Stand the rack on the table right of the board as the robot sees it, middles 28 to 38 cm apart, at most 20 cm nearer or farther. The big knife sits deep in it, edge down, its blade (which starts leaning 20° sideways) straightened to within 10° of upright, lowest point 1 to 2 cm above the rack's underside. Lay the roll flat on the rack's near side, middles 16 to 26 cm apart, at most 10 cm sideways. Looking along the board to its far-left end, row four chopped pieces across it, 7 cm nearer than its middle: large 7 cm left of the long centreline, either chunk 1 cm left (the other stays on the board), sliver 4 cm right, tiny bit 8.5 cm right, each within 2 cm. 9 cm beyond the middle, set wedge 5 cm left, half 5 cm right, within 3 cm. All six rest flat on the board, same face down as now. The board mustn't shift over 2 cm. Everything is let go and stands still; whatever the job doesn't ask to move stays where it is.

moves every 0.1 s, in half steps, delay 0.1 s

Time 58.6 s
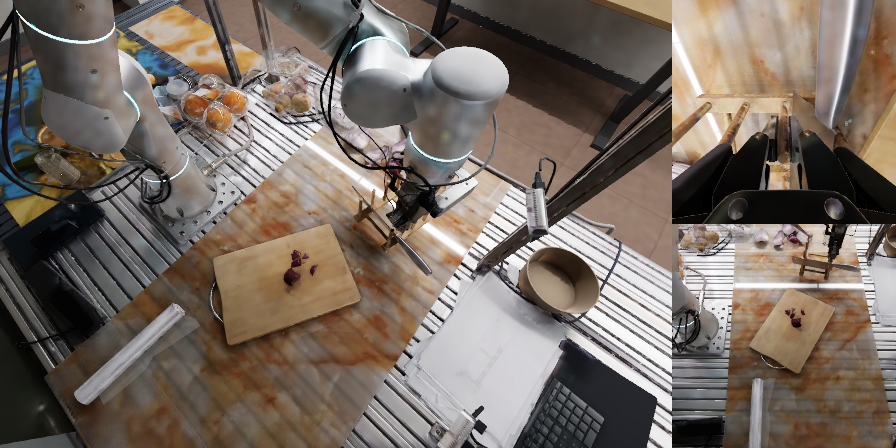C563 R546673334499600500580501560010e445518359

R469500387e490500464
R441502330e481500446
R411502287500506500490e474502431
R378504262500506500490e464502423
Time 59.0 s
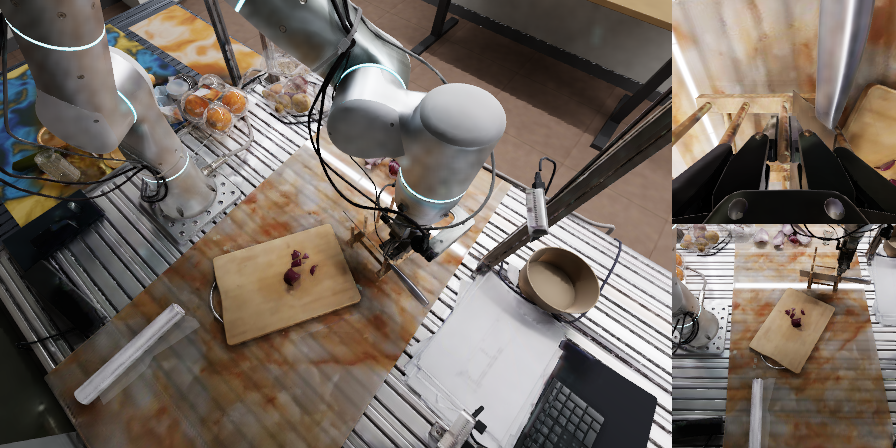C563 R539673310500600500578500562010e442518351

R345504252500508500490e453502417
R313506253500508500490e443504418
R285506267500508500490e433504420
R265506291499508502490e427504427
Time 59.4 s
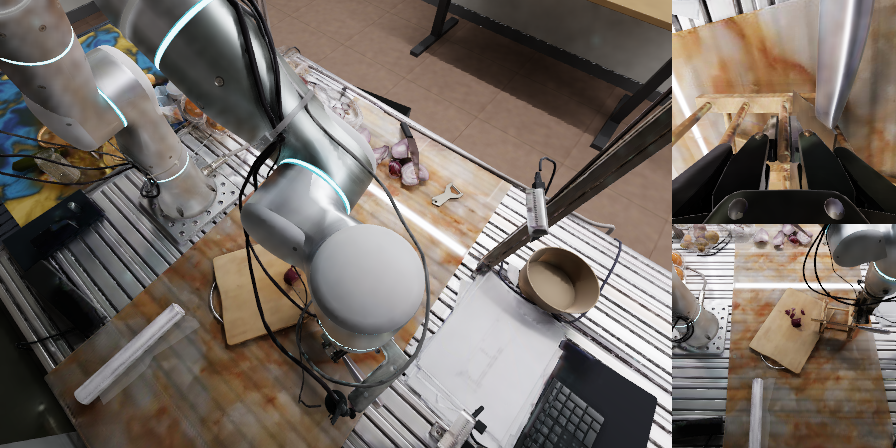C563 R507673263500600499578500562010e432518336

R256506322499506502490e423504436
R262506358e424504447
R281506393502506501490e430504460
R313504424e439504469
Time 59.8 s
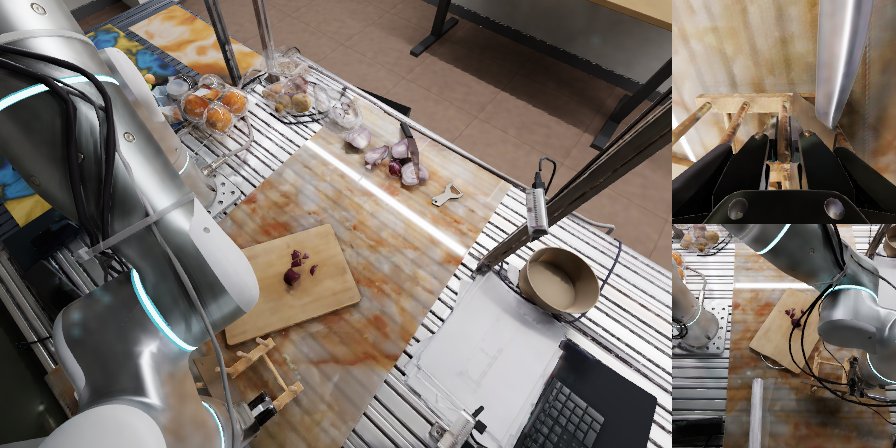C563 R461673229499600499579501561010e418518325

R358504451e454502479
R415504476e472502488
R467504492e489502494
R496504501
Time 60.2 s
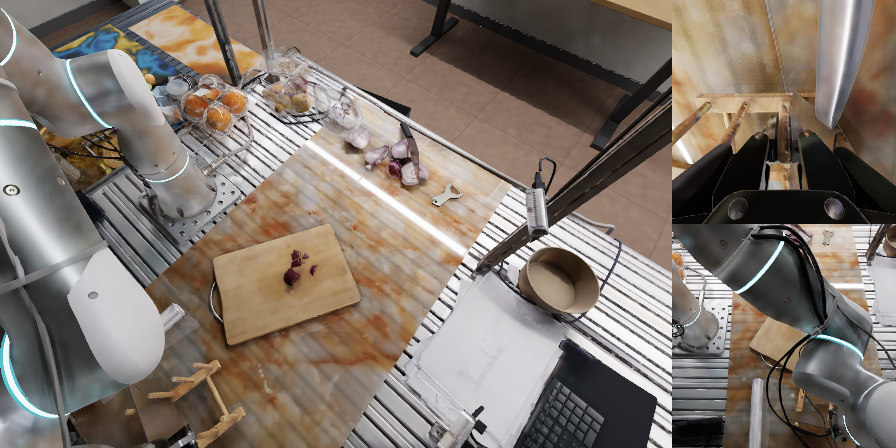C563 R436673220499600499580501560010e409518321

R503504503
R501504503
R501504503
hold
hold
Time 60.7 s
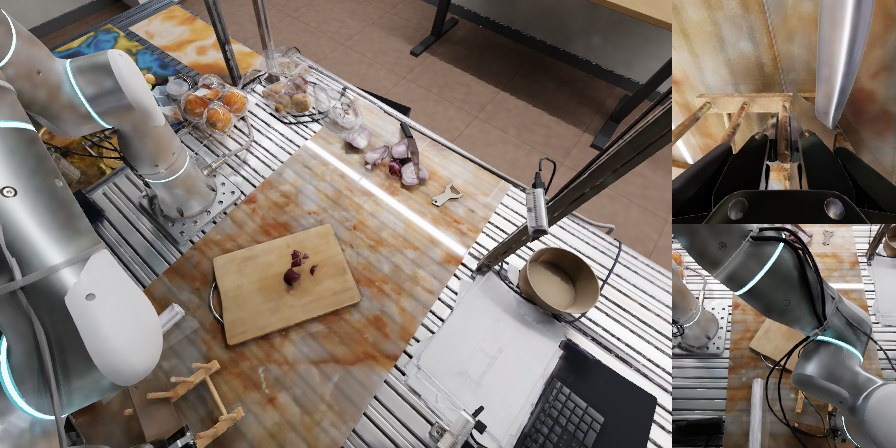C563 R436674220499600499580501560010e409519321

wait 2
R500506500
R500512500
R500516500
R499514502
R499514504
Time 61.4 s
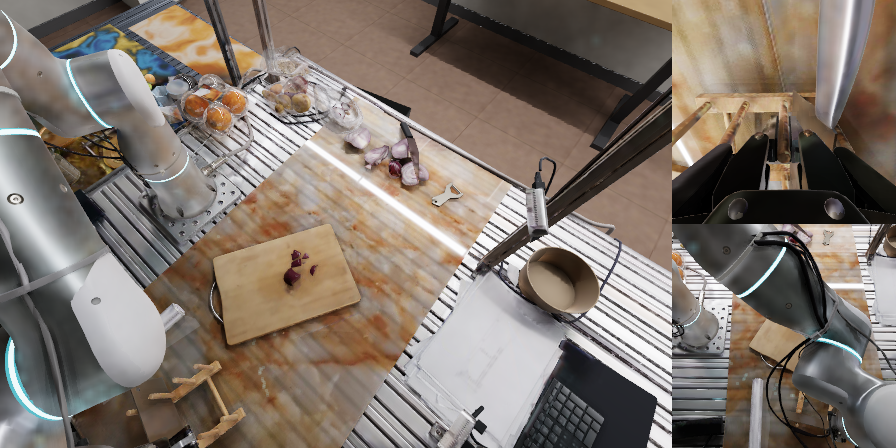C563 R436675220499600499580501560010e410519320

R499512502
R499512502
R499510502
R499508502
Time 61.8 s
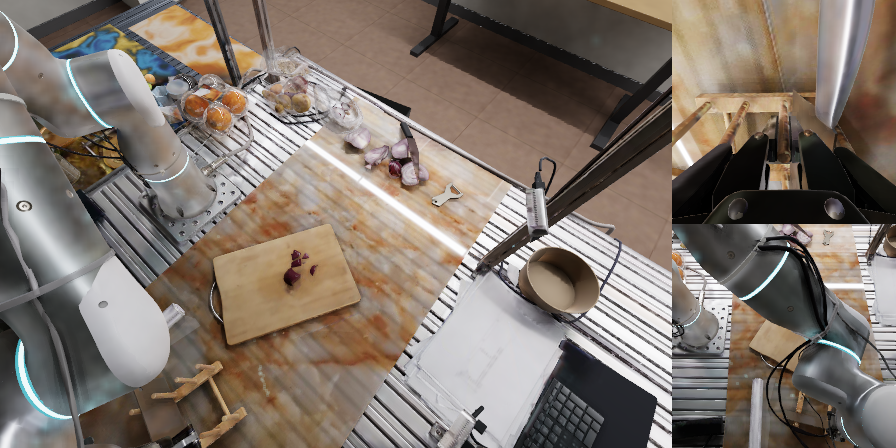C563 R436677220499600499580501560010e410520319

R499508504
R499508502
R499508502
R497508501
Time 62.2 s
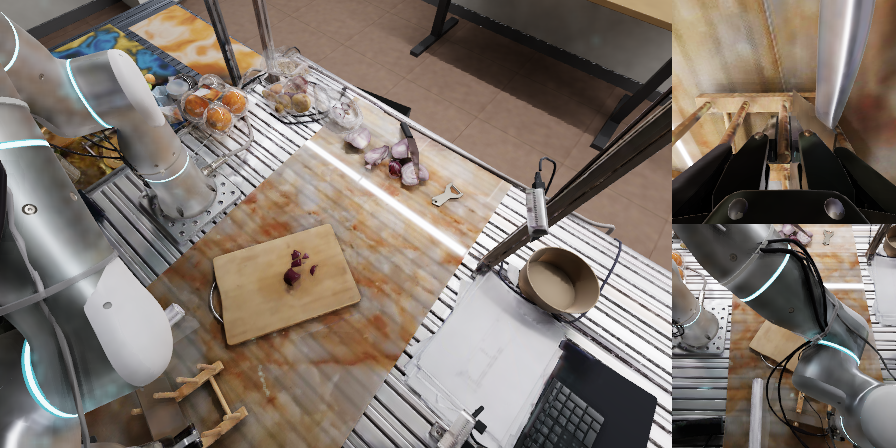C563 R436679220499600499580501560010e411520318

R497508501
R497508501
R497508503
R497508501
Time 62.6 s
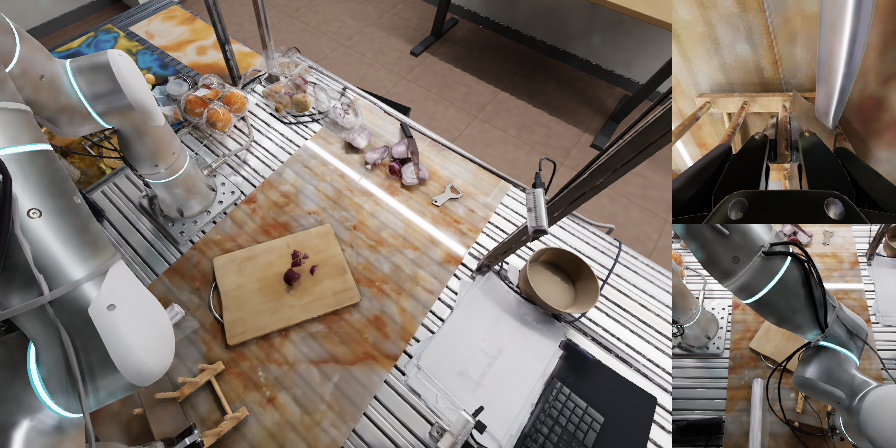C563 R436680220499600499580501560010e411521318

R497508501
R497508501
R497504501
R497504501
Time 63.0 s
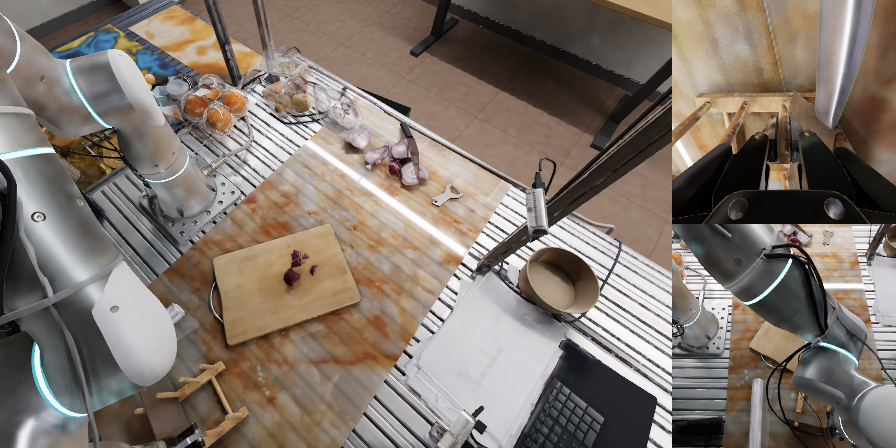C563 R436681220499600499580501560010e411521317

R497502501
hold
R497502501
R497502501
R497502501
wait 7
R499500502501500498518
R499500502501500498518
R500500500500500500518
R502498501500500500507
